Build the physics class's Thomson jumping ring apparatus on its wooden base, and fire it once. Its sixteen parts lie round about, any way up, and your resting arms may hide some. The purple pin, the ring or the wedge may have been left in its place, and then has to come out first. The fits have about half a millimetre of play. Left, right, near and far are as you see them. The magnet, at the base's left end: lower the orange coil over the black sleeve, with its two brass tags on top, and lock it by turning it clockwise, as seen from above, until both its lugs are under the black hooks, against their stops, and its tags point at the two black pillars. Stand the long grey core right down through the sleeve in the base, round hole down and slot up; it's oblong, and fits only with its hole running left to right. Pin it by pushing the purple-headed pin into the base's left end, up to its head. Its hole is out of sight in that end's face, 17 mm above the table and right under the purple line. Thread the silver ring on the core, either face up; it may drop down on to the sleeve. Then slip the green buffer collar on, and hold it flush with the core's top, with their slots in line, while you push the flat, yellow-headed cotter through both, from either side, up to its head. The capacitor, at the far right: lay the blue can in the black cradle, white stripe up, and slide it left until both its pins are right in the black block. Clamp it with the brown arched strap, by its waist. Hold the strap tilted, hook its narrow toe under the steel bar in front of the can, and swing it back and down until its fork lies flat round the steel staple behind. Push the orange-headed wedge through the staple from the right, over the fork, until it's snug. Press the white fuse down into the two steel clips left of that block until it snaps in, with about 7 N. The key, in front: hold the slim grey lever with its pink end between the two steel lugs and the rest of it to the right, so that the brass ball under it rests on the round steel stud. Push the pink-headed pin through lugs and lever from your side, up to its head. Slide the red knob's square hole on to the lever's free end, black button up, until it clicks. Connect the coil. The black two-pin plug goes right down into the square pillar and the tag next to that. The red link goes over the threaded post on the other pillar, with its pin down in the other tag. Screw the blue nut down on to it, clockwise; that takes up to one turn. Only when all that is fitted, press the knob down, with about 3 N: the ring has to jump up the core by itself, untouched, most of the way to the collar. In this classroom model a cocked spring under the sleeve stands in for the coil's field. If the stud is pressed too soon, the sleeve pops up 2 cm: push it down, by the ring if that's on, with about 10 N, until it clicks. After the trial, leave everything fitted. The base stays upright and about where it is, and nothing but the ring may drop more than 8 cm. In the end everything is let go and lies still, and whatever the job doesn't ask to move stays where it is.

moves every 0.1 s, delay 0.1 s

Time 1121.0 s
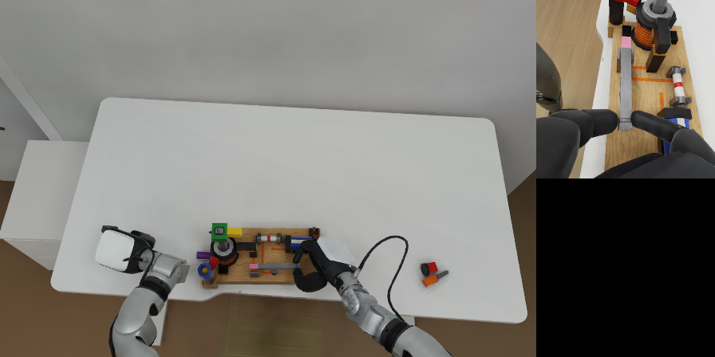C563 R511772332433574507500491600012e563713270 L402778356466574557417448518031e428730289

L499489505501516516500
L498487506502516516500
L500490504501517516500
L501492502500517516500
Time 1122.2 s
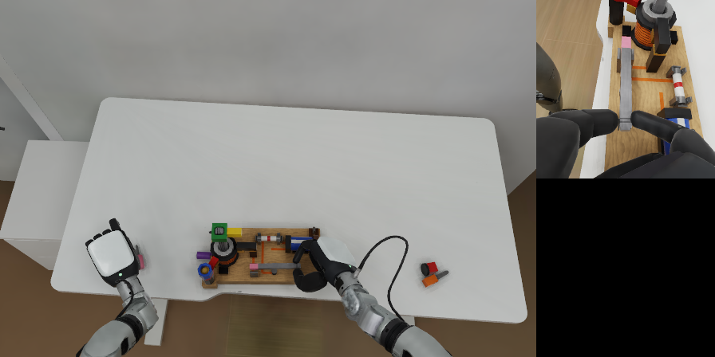C563 R511772332433574507500491600012e563713270 L401774354469560573475420555032e417729277

L499497501
L496496501
L494495500
L495495500
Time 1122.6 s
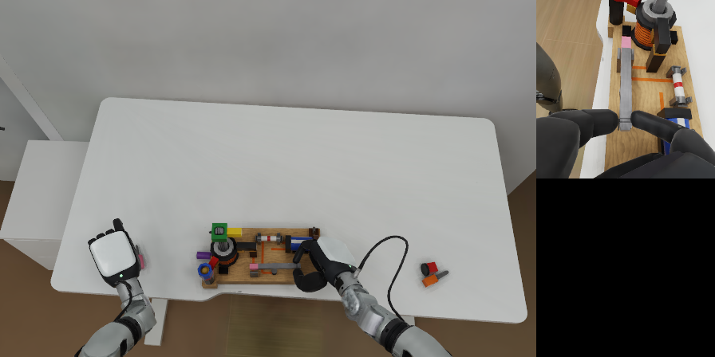C563 R511772332433574507500491600012e563713270 L402774354470560574477420556032e416729277

L496496501
L498496501
L498497501
hold
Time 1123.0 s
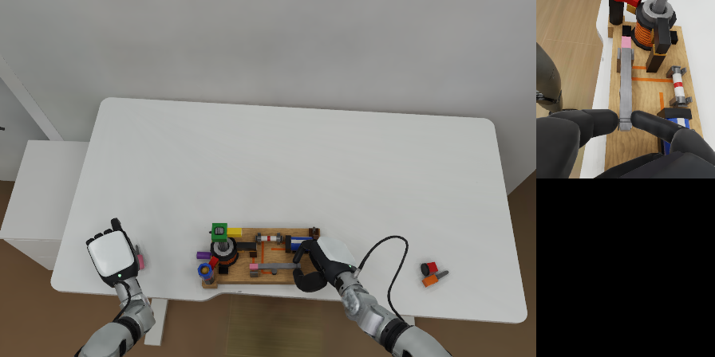C563 R511772332433574507500491600012e563713270 L401773354470560574476420555032e416729277

hold
hold
L501499497498505506500
L502499494497511511500
L505502492495516515500
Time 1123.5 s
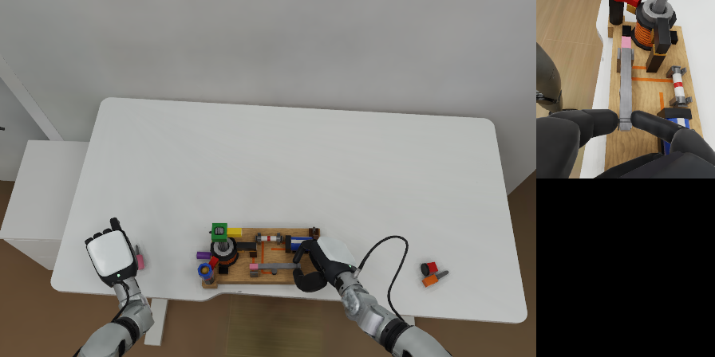C563 R511772332433574507500491600012e563713270 L400772354469558575484419556032e415728276

L508504492494517515500
L508506491492517515500
L507505490492516515500
L508504491493516515500
